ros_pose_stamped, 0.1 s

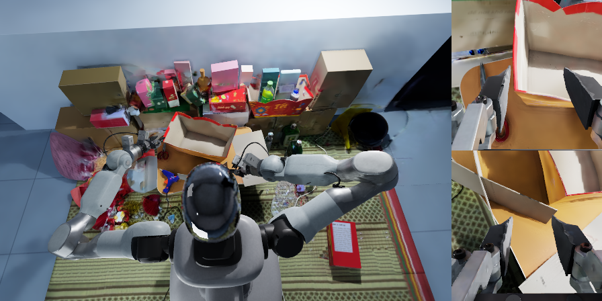R 374 -64 492, 39 52 -76, 87 -48 11, 35. L 568 311 488, 71 -40 -58, -34 -92 21, 47. Camera -105 -35 1599, 46 0 -89, -5 -100 -2
right_pose: {position: {x: 0.3739, y: -0.0641, z: 0.4917}, orientation: {x: -0.798, y: -0.493, z: -0.321, w: 0.128}}
right_gripper: {position: 0.0349}
left_pose: {position: {x: 0.5679, y: 0.3107, z: 0.4877}, orientation: {x: 0.883, y: -0.107, z: 0.422, w: 0.173}}
left_gripper: {position: 0.0467}

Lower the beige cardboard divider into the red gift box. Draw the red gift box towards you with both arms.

right_pose: {position: {x: 0.3707, y: -0.0338, z: 0.4769}, orientation: {x: -0.785, y: -0.536, z: -0.283, w: 0.131}}
right_gripper: {position: 0.0339}
left_pose: {position: {x: 0.5888, y: 0.3117, z: 0.4782}, orientation: {x: 0.891, y: -0.106, z: 0.402, w: 0.180}}
left_gripper: {position: 0.0456}
